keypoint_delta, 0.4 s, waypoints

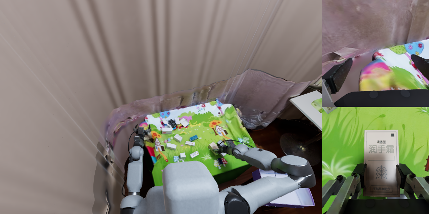R 429 1264 542, -27 87 42, 84 0 55, 44. L -177 1132 717, 8 26 96, 100 -1 -8, 100. Camera 1290, -2 78 62, 100 3 0

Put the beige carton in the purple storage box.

R500496500537499524463499476
